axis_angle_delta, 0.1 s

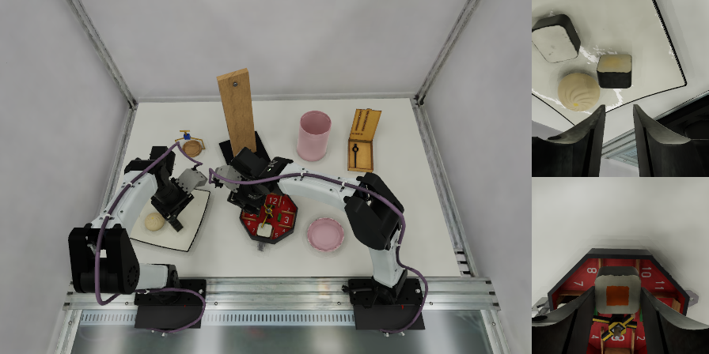R 242 78 96, 11 49 -87, 97 -22 -1, 41. L 208 314 99, 5 -6 -100, -71 -70 1, 27. Camera -160 2 970, 49 3 -87, 0 -100 -3

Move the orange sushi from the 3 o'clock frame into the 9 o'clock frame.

right position: -0.1 -0.1 -1.7; rotation: -0.67 -0.74 0.10 0.3; gripper: 0.0
left gripper: 2.7
